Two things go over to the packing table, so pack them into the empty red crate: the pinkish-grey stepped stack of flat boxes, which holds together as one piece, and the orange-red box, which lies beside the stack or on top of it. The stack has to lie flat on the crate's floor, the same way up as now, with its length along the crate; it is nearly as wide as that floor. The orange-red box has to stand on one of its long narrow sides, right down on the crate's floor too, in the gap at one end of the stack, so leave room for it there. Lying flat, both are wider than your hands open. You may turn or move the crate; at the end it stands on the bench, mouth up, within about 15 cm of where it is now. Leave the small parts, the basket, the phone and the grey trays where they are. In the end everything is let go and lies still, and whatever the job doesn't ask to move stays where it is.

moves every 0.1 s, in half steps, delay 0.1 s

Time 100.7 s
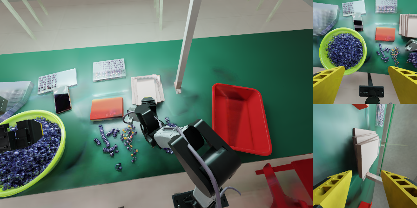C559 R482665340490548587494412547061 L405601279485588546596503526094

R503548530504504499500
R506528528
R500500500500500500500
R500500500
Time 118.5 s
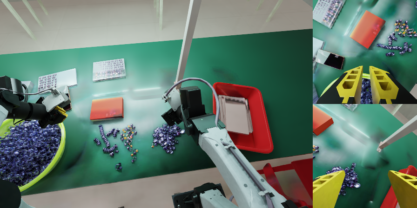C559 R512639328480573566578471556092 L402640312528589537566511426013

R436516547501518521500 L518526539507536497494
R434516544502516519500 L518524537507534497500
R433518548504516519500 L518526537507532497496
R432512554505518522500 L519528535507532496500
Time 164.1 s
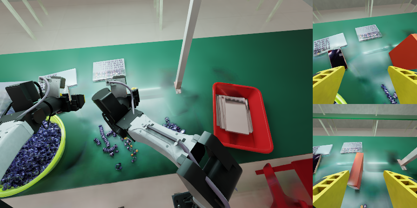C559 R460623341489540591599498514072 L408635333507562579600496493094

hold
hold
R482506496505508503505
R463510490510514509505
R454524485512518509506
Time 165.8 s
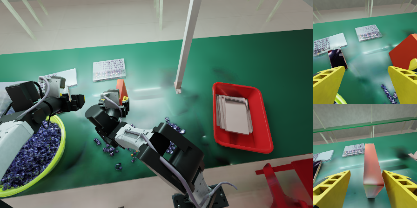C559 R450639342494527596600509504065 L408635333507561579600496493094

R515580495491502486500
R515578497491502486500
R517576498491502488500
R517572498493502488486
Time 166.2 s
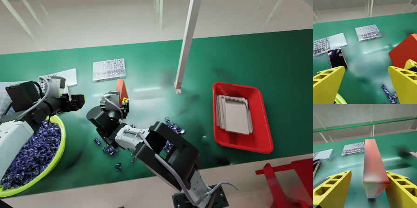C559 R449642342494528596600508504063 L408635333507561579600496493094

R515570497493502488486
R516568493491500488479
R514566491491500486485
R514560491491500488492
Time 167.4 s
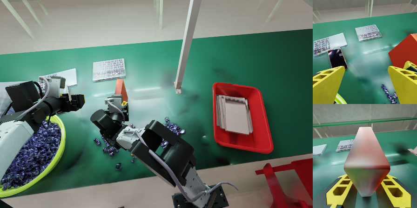C559 R452650343497530595600504502029 L408635333507561579600496493094

R499514498
R499512498
R499512498
R499512498
R499512498
R499510498
R499508498
R499510498
R498510500
R498510500
R499510498
R499510498
R499510498
R498510500
R500510500
R498510500
R499510498
R499510498
R534480504495494497490
R570450510490492491490
R601420515486488489490
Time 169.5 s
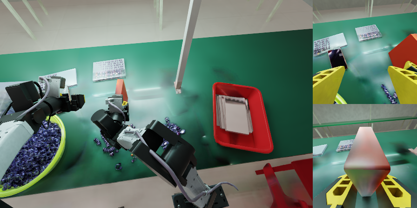C559 R453650342494532595600504504029 L408635333507561579600496493094

R622392524493494486490
R628370534500496490490
R580378527509498498490
R563358523512492503490
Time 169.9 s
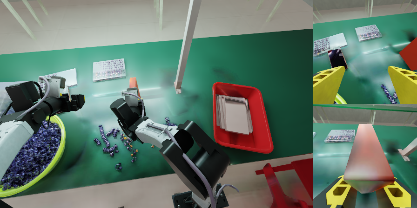C559 R472647345495548588599493509029 L408635333507561579600496493094

R566346517510488502490
R551354518515490507490
R526362522525496514490
R535360518521492509490
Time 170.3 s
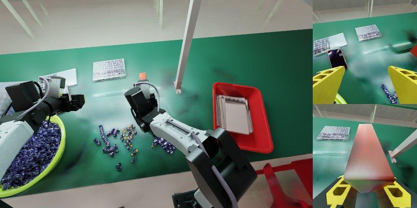C559 R483640347494554584599490513029 L408635333507561579600496493094

R554362515513488505490
R547354519521494509490
R515350524532496513490
R518356519526492510490
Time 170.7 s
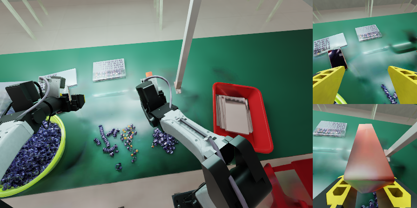C559 R491638347493560580598488517029 L408635333507561579600496493094

R543360516519490506490
R539356519525494508490
R517356522534496512490
R525362514527492506490
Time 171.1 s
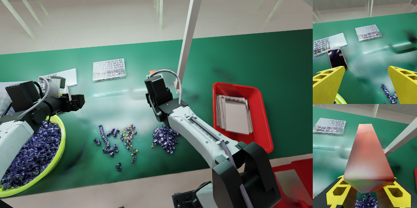C559 R497635347492564577597487521029 L408635333507561579600496493094

R551366510520488503490
R548364513524492503490
R547356517528490504490
R554364508523484499490
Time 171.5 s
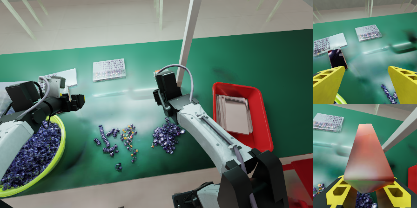C559 R504633346491568572596487525029 L408635333507561579600496493094

R569372504517480496490
R579372504518478492490
R574374501518474492490
R570378498519470490490
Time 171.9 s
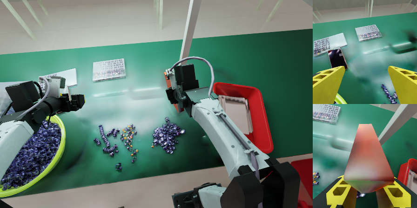C559 R517631344489577563594486532029 L408635333507561579600496493094

R566382497519470488490
R567386495518468484490
R567392493517466481490
R563402496517468481490
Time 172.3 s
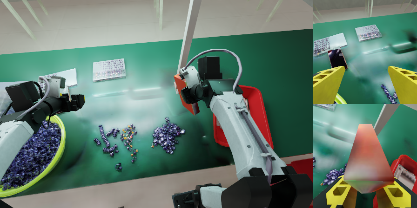C559 R530628340487583553589486543029 L408635333507561579600496493094

R564414496513466480490
R567426493507466477490
R560430497511468478490
R561430495512466476490
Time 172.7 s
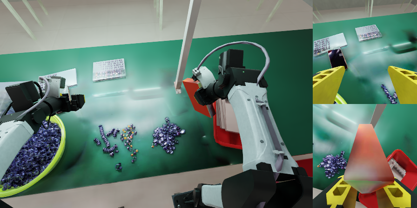C559 R541626334486590542582487555029 L408635333507561579600496493094

R565432486506464473490
R557434493510468476490
R561438492510466474490
R568444481505466470490
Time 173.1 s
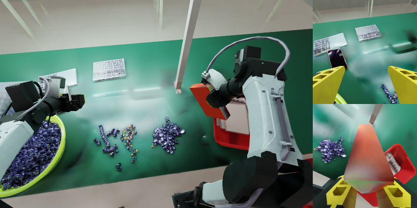C559 R550626329487594531573488567029 L408635333507561579600496493094

R558446487506472473490
R563452486506470466490
R569458475500466463490
R560458481503472468490
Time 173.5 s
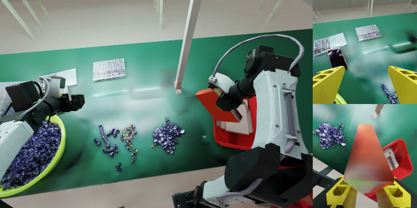C559 R557626322489597520563491577029 L408635333507561579600496493094

R565462478500470465490
R568466471496468464490
R577474458491464459490
R580478455488462456490
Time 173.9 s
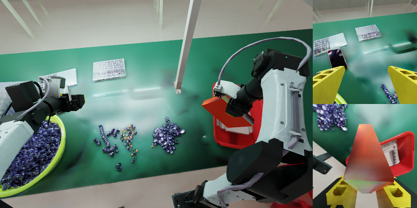C559 R565628315496600509551494586029 L408635333507561579600496493094

R559474468494470464490
R553482465492472465490
R552486463489476467490
R553484459489476469490
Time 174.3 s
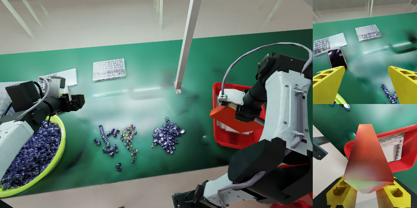C559 R572631309506600500537498593029 L408635333507561579600496493094

R544472471497482470490
R540468476500484473490
R536466479502484474490
R537466480502486474490
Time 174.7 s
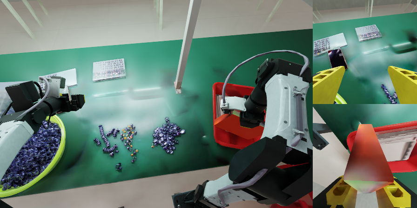C559 R576634304512599491529505595029 L408635333507561579600496493094

R535464481504486474490
R535462483506488475490
R533460483508488475490
R531458482508490475490
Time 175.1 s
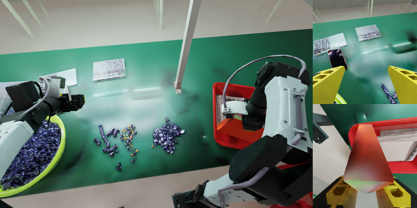C559 R579636301516598487524509597029 L408635333507561579600496493094

R531454482508490475490
R527452488510492476490
R524452493511494478490
R520452494513496478490
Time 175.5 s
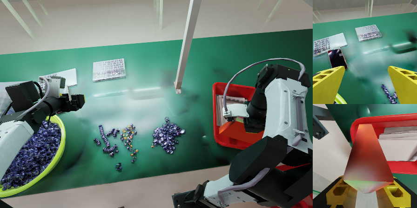C559 R581637299519597485521511597029 L408635333507561579600496493094

R519452496515496481490
R519452496515496481490
R519452498515496481490
R513458495512498484490
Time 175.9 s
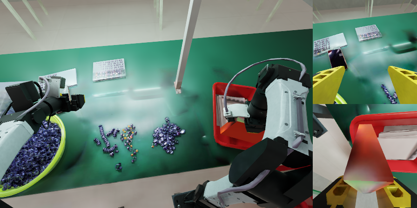C559 R582636299521597487520509597029 L408635333507561579600496493094

R511470496509500488490
R508484502506500493490
R505492503
R501496502
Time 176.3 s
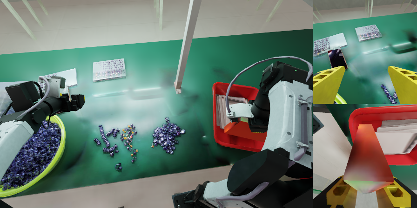C559 R583632298527596490520504598029 L408635333507561579600496493094

R501496502
R501496504
R499496504
R499496504
R499496504
R499496504
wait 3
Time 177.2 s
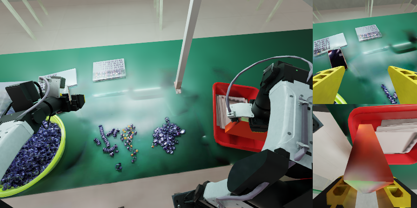C559 R583631298528596491520503598029 L408635333507561579600496493094

hold
R500524500497500493490
R502548500496498489490
R500570490491500488490
R496580483486500489490
R496576481488502491490
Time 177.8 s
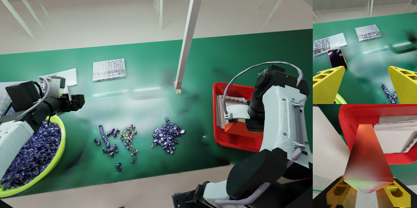C559 R585638301533594494519500598029 L408635333507561579600496493094

R494570480489502493490
R494564480493502496490
R494558482492502498490
R492550480492502500490
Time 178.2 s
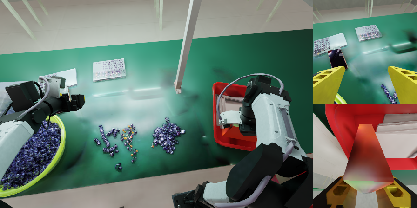C559 R585648300537593493519500598029 L408635333507561579600496493094

R492544482492502500490
R492542482492502500490
R492538482492502500490
R492536482492502500490
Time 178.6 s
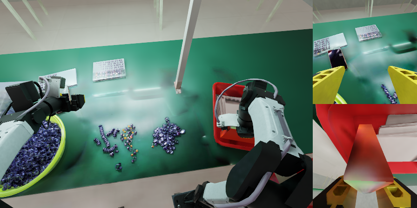C559 R585653300537593493519500598029 L408635333507561579600496493094

R491536484491502502490
R491536484491502502490
R491538484491502502490
R492536482491502502490
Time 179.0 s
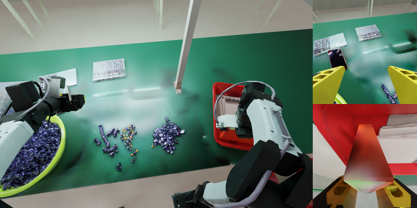C559 R586655300537592493519499598029 L408635333507561579600496493094

R492532482489502502490
R492528482489502502490
R492526482489502502490
R491526484489502502490
R491526484489502502490
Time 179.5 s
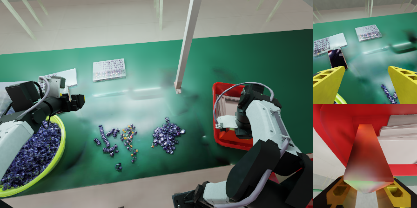C559 R585656300538592493519500598029 L408635333507561579600496493094

R493522486491502502490
R496518491493500503490
R497512495
R499506498
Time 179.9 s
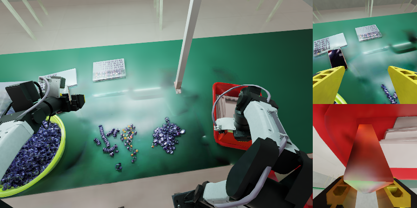C559 R584658298537592490520503598029 L408635333507561579600496493094

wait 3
R500504500
R500506500
R500508500
R500510500
R500508500
R500508500
R500506500500500500514
R500504500500500500513
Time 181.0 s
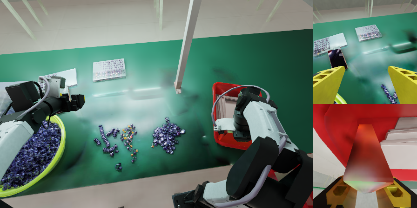C559 R585659298537592489519504598030 L408635333507561579600496493094

R498502500500500502523
R496502499500500502514
R496502499500500502506
R496502499
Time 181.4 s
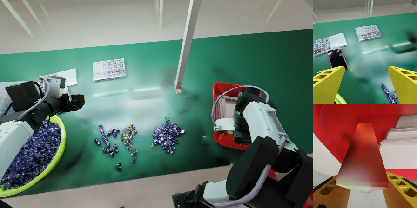C559 R585659298538592489520503598054 L408635333507561579600496493094

R496502499
R496502501
R496492501501500502508
R494482501501500502509
R493458503501500502505
R494432509
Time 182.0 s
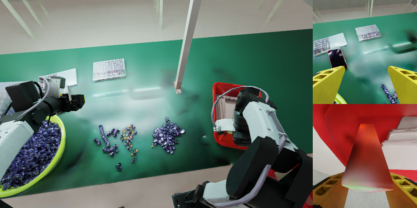C559 R584659296537592487519506598062 L408635333507561579600496493094

R499402522511500498500
R499386524513502497500
R495368523515502495500
R493358523515502495500
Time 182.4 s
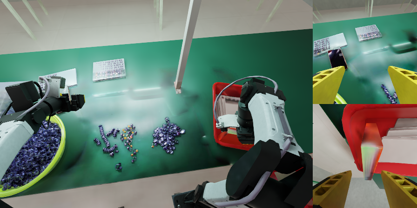C559 R582647296535592483519510598062 L408635333507561579600496493094

R497396520515502495500
R502442519515502495500
R500478508509502498500
R499482506506500499500
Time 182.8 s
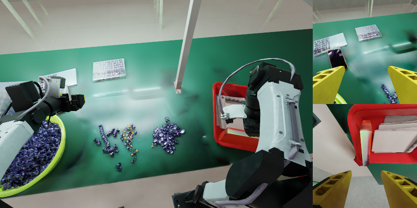C559 R582633298537592487520506598062 L408635333507561579600496493094

R499482506506500499500
R499482504506500499500
R501486506506500499500
R499490504
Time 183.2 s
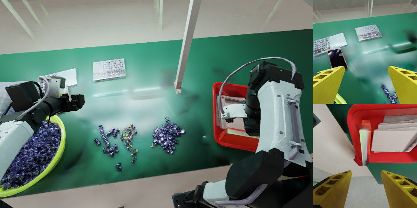C559 R582633299537592488520505598062 L408635333507561579600496493094

R498492501
R498494500
R498496500
R498496500
R500496500
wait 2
